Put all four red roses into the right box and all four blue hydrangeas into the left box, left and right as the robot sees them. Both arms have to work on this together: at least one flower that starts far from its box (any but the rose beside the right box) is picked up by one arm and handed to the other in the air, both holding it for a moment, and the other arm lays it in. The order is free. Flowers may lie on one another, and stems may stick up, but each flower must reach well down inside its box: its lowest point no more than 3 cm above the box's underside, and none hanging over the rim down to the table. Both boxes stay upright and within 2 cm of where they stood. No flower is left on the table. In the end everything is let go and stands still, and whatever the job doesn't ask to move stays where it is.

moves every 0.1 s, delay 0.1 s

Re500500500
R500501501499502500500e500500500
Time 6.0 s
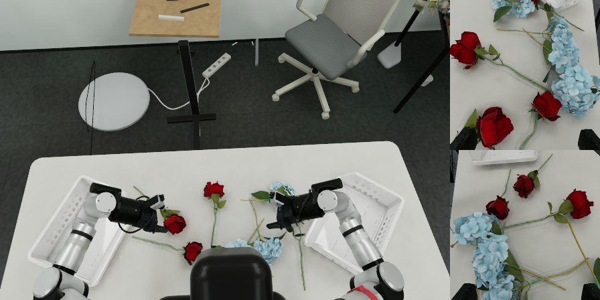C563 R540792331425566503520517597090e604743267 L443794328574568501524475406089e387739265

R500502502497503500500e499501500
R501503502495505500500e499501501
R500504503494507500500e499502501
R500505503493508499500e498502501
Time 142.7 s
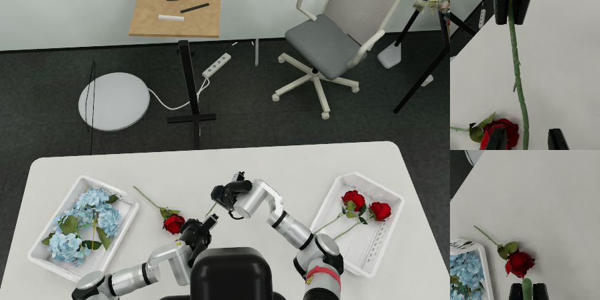C563 R492802349455585528575553462005e568754287 L476806324518576563572533439035e405761261

L496490490
L496491491
L497495495
L498499499
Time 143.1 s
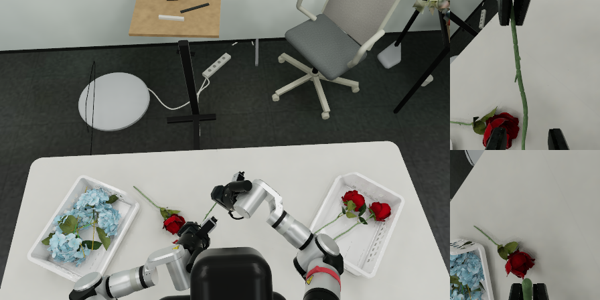C563 R492802349455585528575553462005e568754287 L475802321518576563572533439035e403760260

hold
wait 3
R501500501501499500496e501500500
R504501501502497498496e502499500
R507502500502494495496e502498501
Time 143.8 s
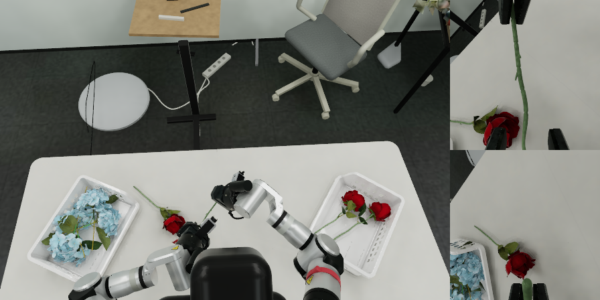C563 R493802350455584528576553463005e568754287 L475802320518576563572533439035e403760260

R510504500503491493496e503496502
R513504501504489492496e504495503
R517504501504486490496e505494504
R520504501505484488496e505492505
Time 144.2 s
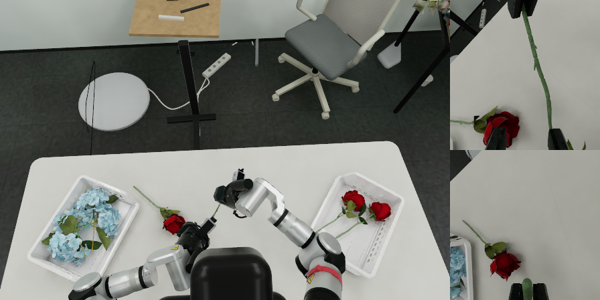C563 R498803350460588526587545481005e569752289 L475802320518576563572533439035e403760260

R522504502505483487496e506491505
R524504502504481486496e506491505
R526502502504480486496e506490505
R527501502504479486496e507490505
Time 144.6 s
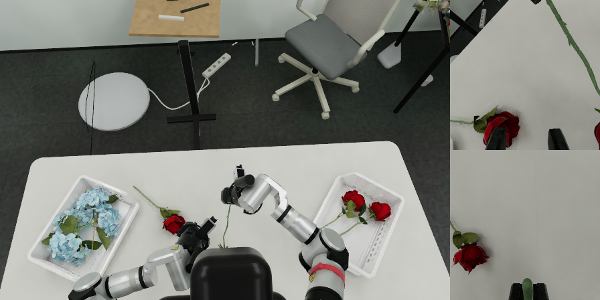C563 R506805351469592524595530506005e571748291 L475802320518576563572533439035e403760260

R529501503503479486496e507489505
R529500503502478486496e507489505
R530498502502478486496e507489504
R529497502501479487496e507489504
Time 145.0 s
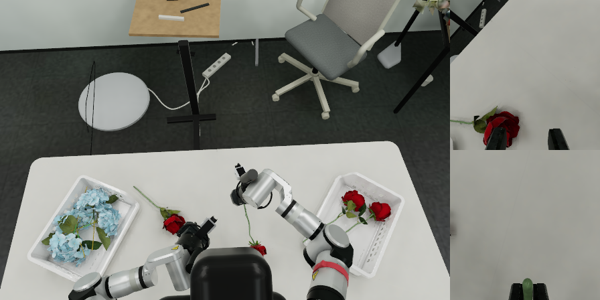C563 R519805352483596520590507543005e574744293 L475802320518576563572533439035e403760260

R529497502500480488496e507489504
R528496502500481489496e507489503
R526496501500482489496e506490503
R524496501499484490496e505491503
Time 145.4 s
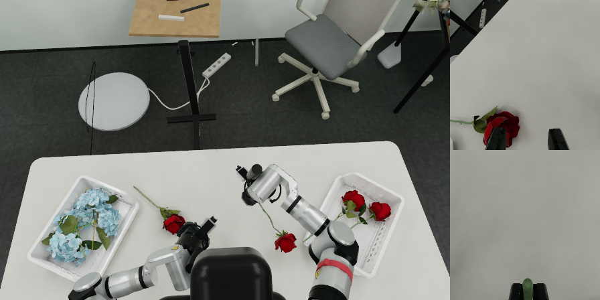C563 R529803353492598518576495564005e576740294 L475802320518576563572533439035e403760260

R521496501498485492496e504492502
R518496501498488493496e503493502
R515496500499491494496e503495501
R511497499499493496496e503496501
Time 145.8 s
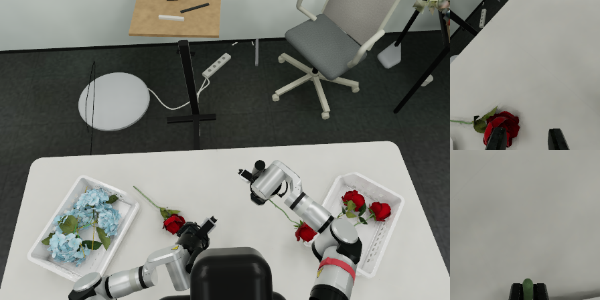C563 R537802354500599515561488579005e578737295 L475802320518576563572533439035e403760260

R507499499499495498496e502497500
R503500500e500499500
hold
hold
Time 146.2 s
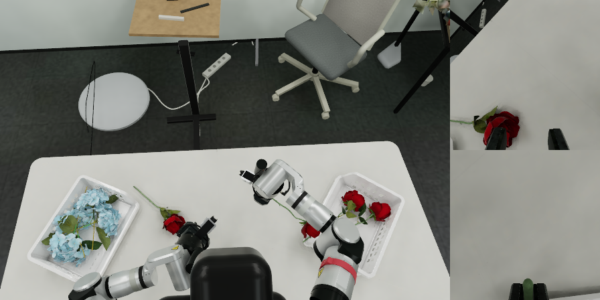C563 R539801354501599515556487582005e579736295 L475802320518576563572533439035e403760260

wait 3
R505504498500499499496e502500499
R521514495499494497496e511500494
R543528488498489493496e522500487
R563539479497486491496e530499481
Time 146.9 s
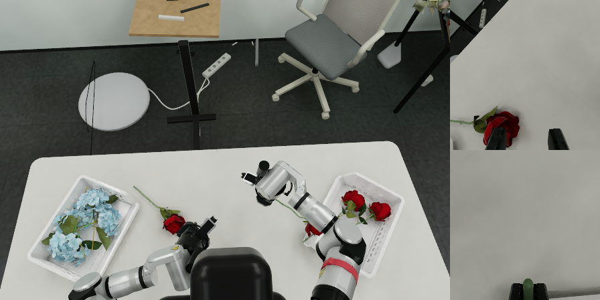C563 R547806353504599515547485587005e583736292 L475802320518576563572533439035e403760260

R575544470495482490496e535497476
R583544461493482489496e535494474
R581539456492483489496e533491473
R574531455492484491496e528490475
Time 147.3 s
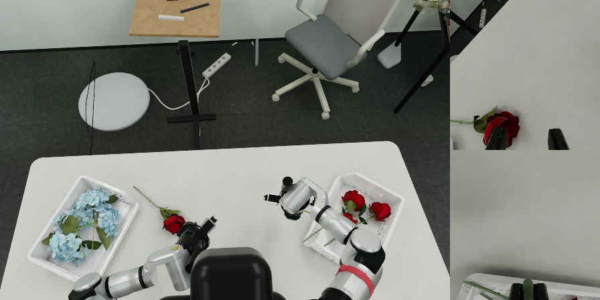C563 R573821343513598511522486597005e594734285 L475802320518576563572533439035e403760260

R559521461493488493496e522491479
R538512473495493496496e513493487
R515505488498497499496e506497494
R504501496
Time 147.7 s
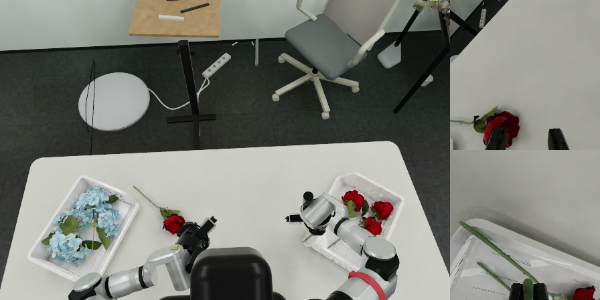C563 R593829331520598506506493600005e602731278 L475802320518576563572533439035e403760260

hold
hold
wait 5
R500506501500501498496
R499512501499500496496
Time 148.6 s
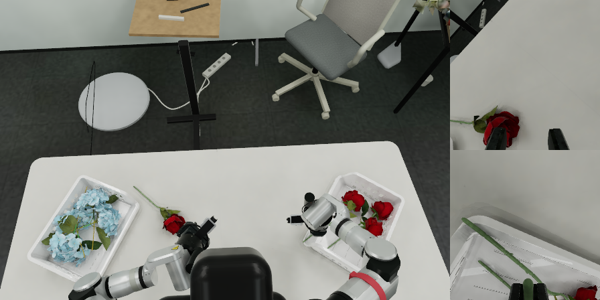C563 R594830330521598506506492600005e603732278 L475802320518576563572533439035e403760260

R497515500498499496496
R496512501
R497512501500500497496
R498514501500500496496
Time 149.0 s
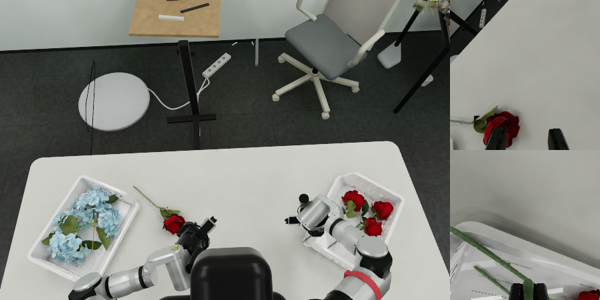C563 R594834331525597506505493600005e599736280 L475802320518576563572533439035e403760260

R497516500499500496496
R497512500
R496509500
R498507501
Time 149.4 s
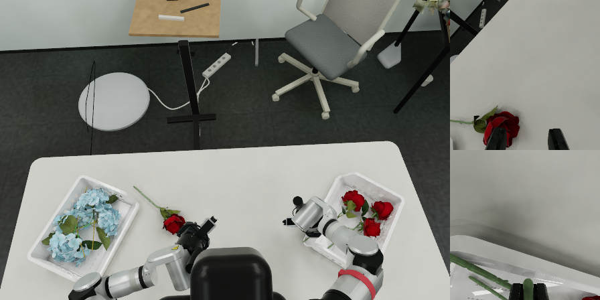C563 R594840331530595505506493600005e595740281 L475802320518576563572533439035e403760260

R498505500
R499504500
R499503500499499500532
R499502499499499500532
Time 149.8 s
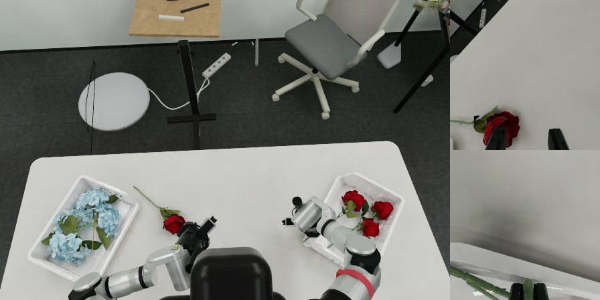C563 R594841332530595505505493600009e594741282 L475802320518576563572533439035e403760260

R498501499500500500523
R499501499500500500505
hold
hold
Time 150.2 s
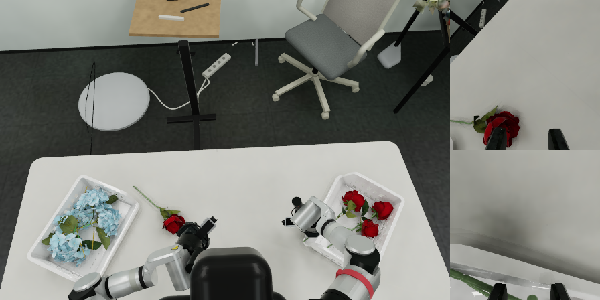C563 R593841332530595505505493600036e594741282 L475802320518576563572533439035e403760260

hold
R498495499
R496489499
R496486500
R497485501
R497484501
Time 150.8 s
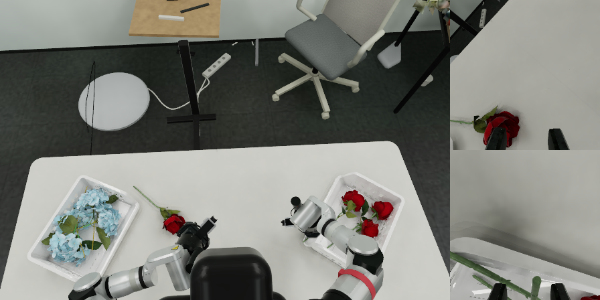C563 R592837331530595505504493600036e596738282 L475802320518576563572533439035e403760260

R498484502
R499484502
R500484501
R500490501
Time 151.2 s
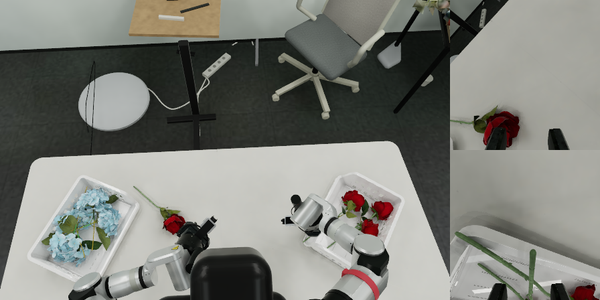C563 R591831331530595505504493600036e598735281 L474802320518576563572533439035e403760260

R500490501
R500487501
R500490502
R500496502
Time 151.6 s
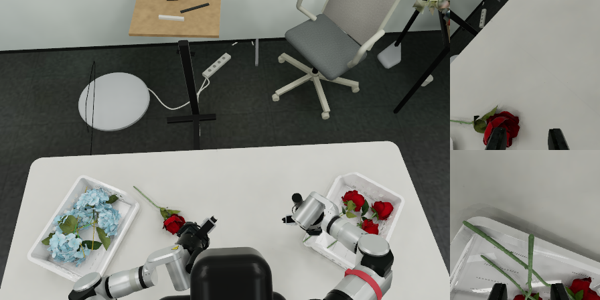C563 R592827331530595505504493600036e600732281 L474802320518576563572533439035e403760260

hold
hold
L499502503500498499500e501501500
L495506511499493497500e503502501
L490512521498486495500e505502502
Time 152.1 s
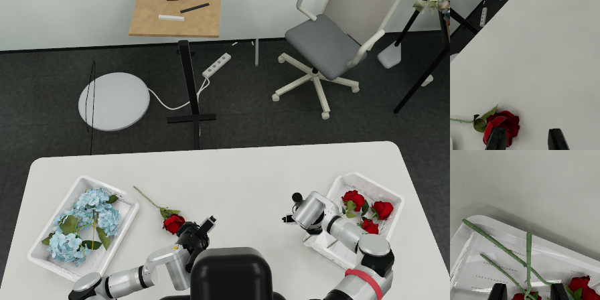C563 R591827331530595505505493600036e600732281 L474803322517576563574532441035e403760260

L484518530497480492500e507503503
L479523538497475489500e508503504
L472526542497470487500e509504504
L465529542497467485500e511504505
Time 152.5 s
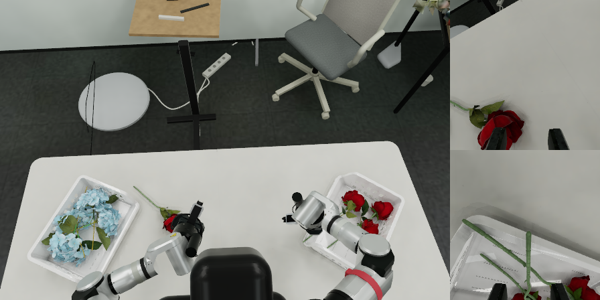C563 R591827331530595505505493600036e600732281 L463813336505577563595516474035e406762262

L460531540497465484500e511504505
L455533536497464484500e512504505
L455533529498464484500e512504505
L455533521498465484500e511503505
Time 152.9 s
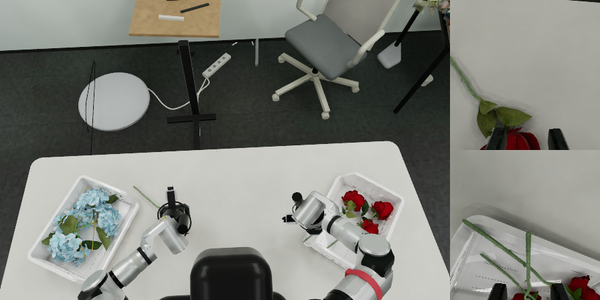C563 R591827331530595505505493600036e600732281 L446825349492579560598494520035e410763263

L458531514498467485500e511503504
L462528509499471487500e510503504
L470524504499476490500e508502503
L478518501499482493500e506501503
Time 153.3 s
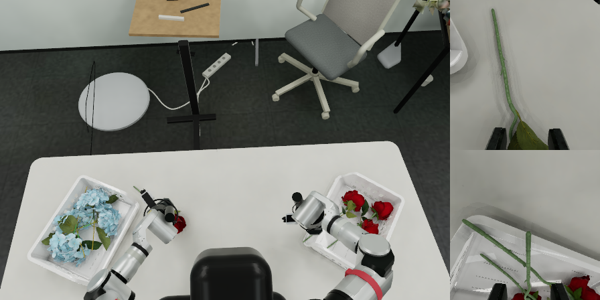C563 R591827331530595505505493600036e600732281 L427839353481583552572476565035e414764265

L489509501500490495500e504501502
L498503501501497498500e501500500
hold
hold
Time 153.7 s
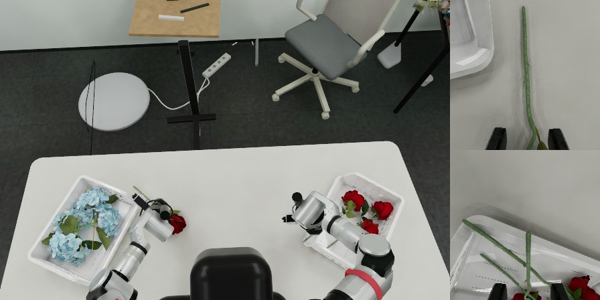C563 R591827331530595505505493600036e600732281 L424842353480584551565473571035e415764265

hold
hold
L500505503
L499510506
L500511507500499500500
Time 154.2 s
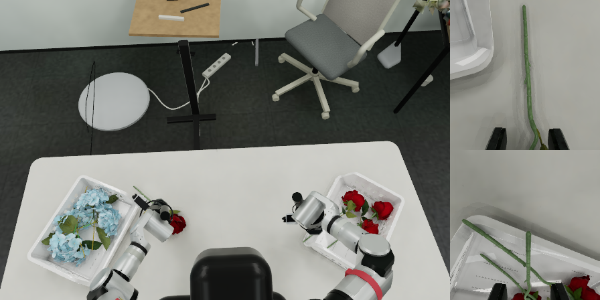C563 R591827331530595505505493600036e600732281 L424843353480584551565473571035e416764266

L500510508
L501511508
L501510507
L501506504
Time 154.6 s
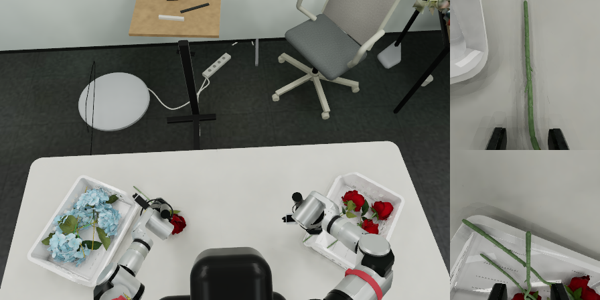C563 R591827331530595505505493600036e600732281 L423849356479584550565473571035e420764270

L501504504
L501504504
L502503503
L502502502
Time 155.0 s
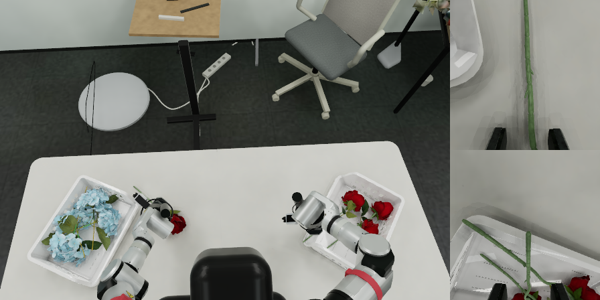C563 R591827331530595505505493600036e600732281 L422851357479584550565473571035e423763272

L503501502500500499465
L503500501500500499465
L502499501500500500479
L501499500500500500494
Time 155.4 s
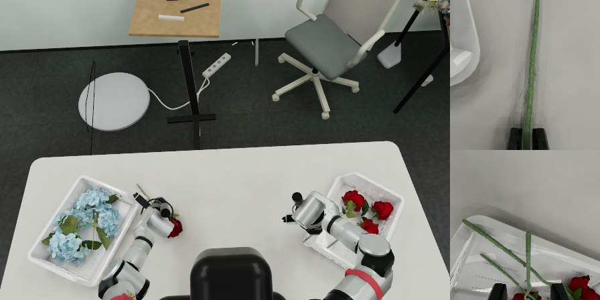C563 R591827331530595505505493600036e600732281 L422851357480584550564473571006e423763273

L501500500500500500495
hold
hold
L502493501
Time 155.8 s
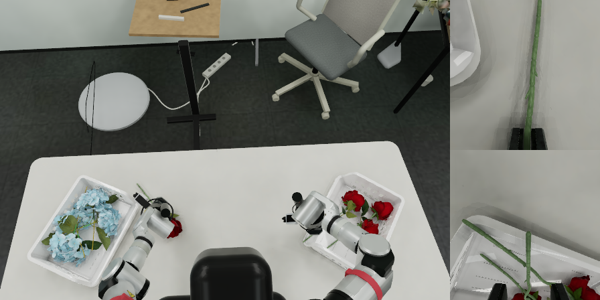C563 R591827331530595505505493600036e600732281 L422851357479584550564473572004e423763272

L502487501
L499486500
L498487499
L498486499
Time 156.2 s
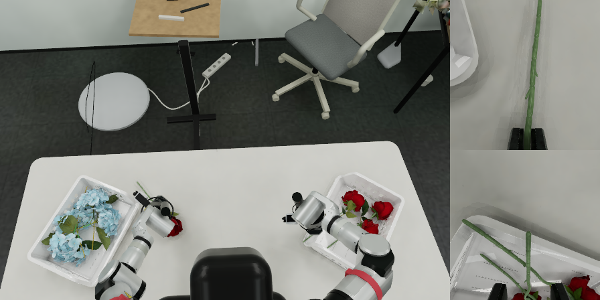C563 R591827331530595505505493600036e600732281 L423846358480584551565473571004e420763271

L499486500
L499492500
L499498500
hold
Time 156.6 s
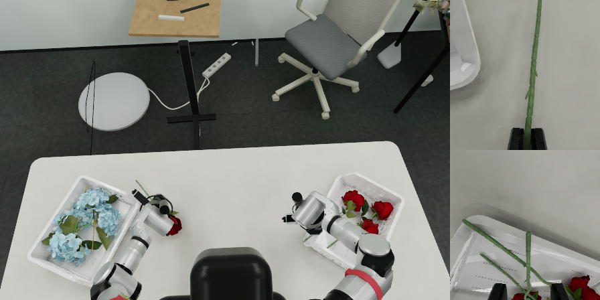C563 R591827331530595505505493600036e600732281 L423842358480584551565472571004e418763270

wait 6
L503498500500502500497e499500500
L513492502500508501497e497499500
L527484504500515502497e496498500
L541478503501521503497e495498501
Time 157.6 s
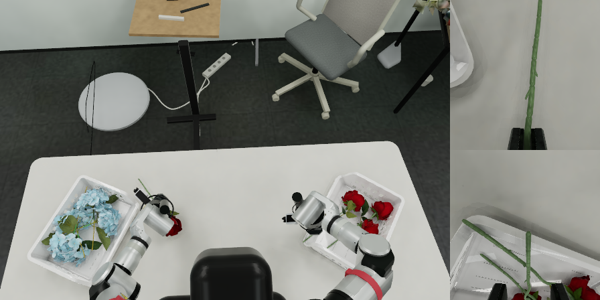C563 R591827331530595505505493600036e600732281 L428839358484584552573474564004e416762270

L552472500501527503497e493497500
L559469493501532504497e492496500
L563466486503535505497e491496500
L565466476503538506497e491495500
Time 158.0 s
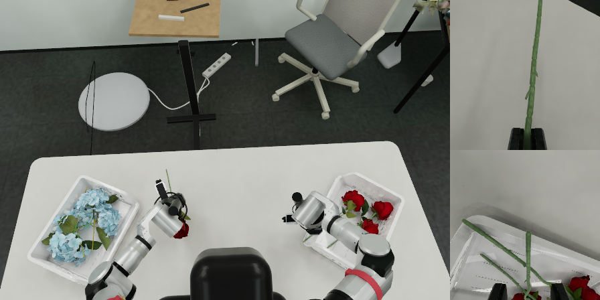C563 R591827331530595505505493600036e600732281 L451827356503583556595480525004e413761269

L563468466503538506497e491495500
L558470459503537506497e491495500
L551472455503536505497e492495500
L543475455503532504497e492496500
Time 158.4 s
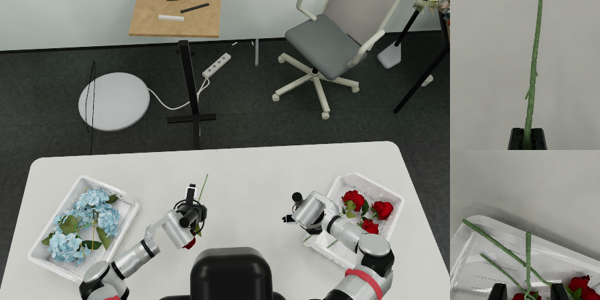C563 R591827331530595505505493600036e600732281 L476815341526582551595489470004e410759269

L532480459503527504497e494496500
L523486467502520503497e496497500
L513491481502512501497e497498500
L506496493501505500497e499499500
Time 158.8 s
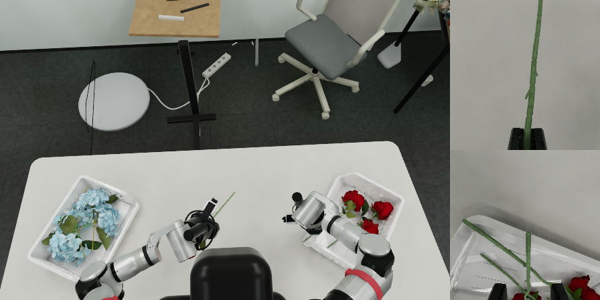C563 R591827331530595505505493600036e600732281 L486809329536582544583494444004e408758269

L502499499
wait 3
R499500500e500500500
R496500501501503501500e499501501
R491500503502506502500e498502501
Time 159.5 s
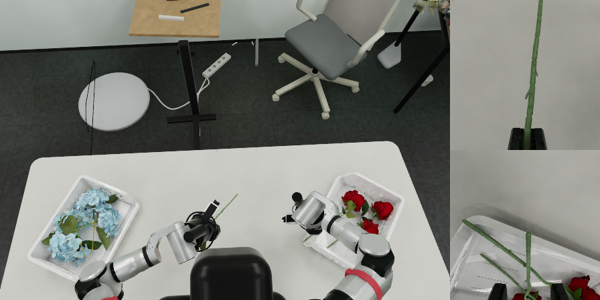C563 R591827331529595505507492599036e600732281 L487809328537582544581494442004e408758269

R486499505503509504500e497503502
R481499506504512505500e496504503
R478499507505514506500e495504503
R474498508505516507500e494505504
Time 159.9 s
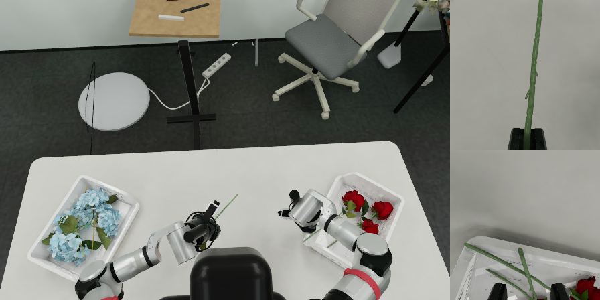C563 R585826333525597506522489597036e598733282 L487809328537582544581494442004e408758269

R471497510505518508500e493506504
R467496510505520509500e492507505
R466495510504521510500e492507505
R464494510504522511500e491507505
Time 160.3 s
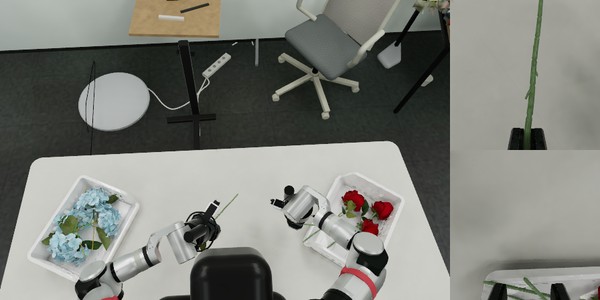C563 R573825336515599507550487586036e595736284 L487809328537582544581494442004e408758269

R462493510503525511500e490507505
R460492509502525512500e490508505
R459490510502526512500e489508505
R460489509500527512500e489507505
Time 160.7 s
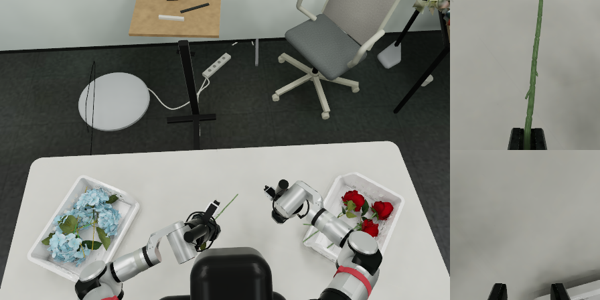C563 R557822340501600508580495560036e591739285 L487809328537582544581494442004e408758269

R460488507499526513500e489507504
R461486508498526513500e490507504
R461486506497526513500e489507504
R462486506496526513500e489507504
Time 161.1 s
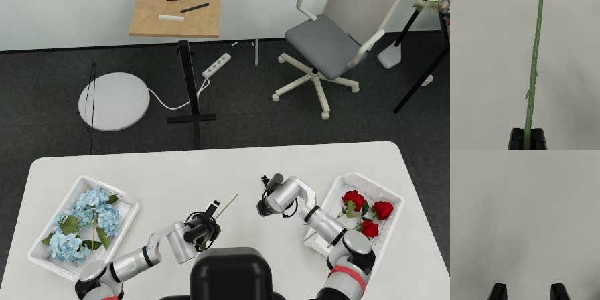C563 R539816343484598508597515517036e587742287 L487809328537582544581494442004e408758269

R464484506495525513500e489507503
R466484505493523513500e489506503
R468484504493522512500e490506503
R471484504493521511500e490505502
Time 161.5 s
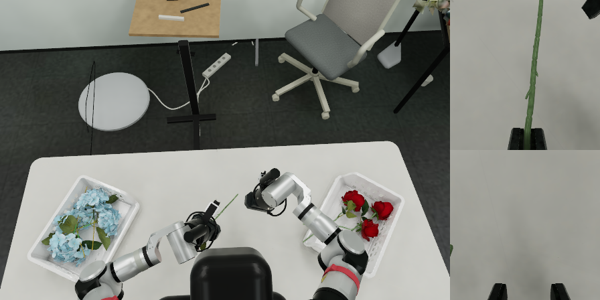C563 R525809344469595507593532479036e582744288 L487809328537582544581494442004e408758269

R473484503493519511500e491505502
R476485502492517510500e492505502
R479487502492515509500e492504502
R481488502493514508500e493503501
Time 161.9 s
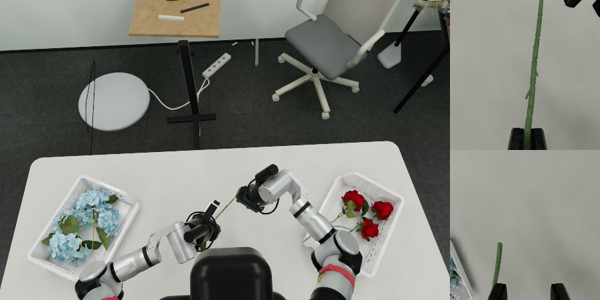C563 R516804345459591506580539455036e579746289 L487809328537582544581494442004e408758269

R485490501495511506500e495503501
R488492501496508505500e496502500
R491494500496506504500e497502500
R495497500498504502500e498501500
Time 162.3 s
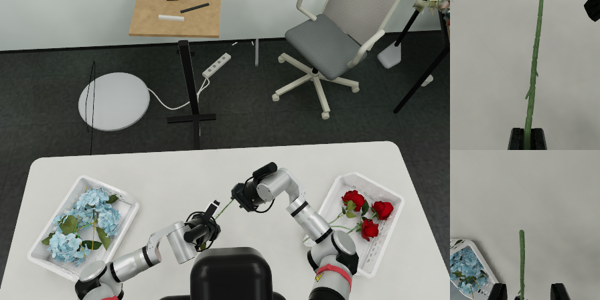C563 R510800345452588505569541440036e577747289 L487809328537582544581494442004e408758269

R498499500e499501500
hold
hold
hold
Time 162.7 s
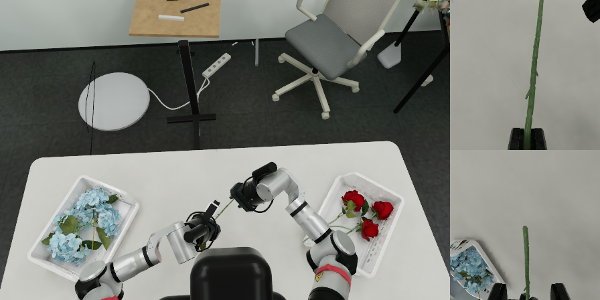C563 R509799345451587506567541438036e576747289 L487809328537582544581494442004e408758269

hold
R498505501
R495510501
R494512501
R494510501
R495509501
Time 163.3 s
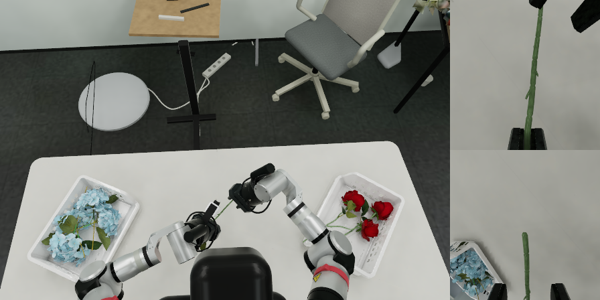C563 R507803346451587506566541438036e575748289 L487809328537582544581494442004e408758269

R495508501
R496508501
R496507501
R496506501
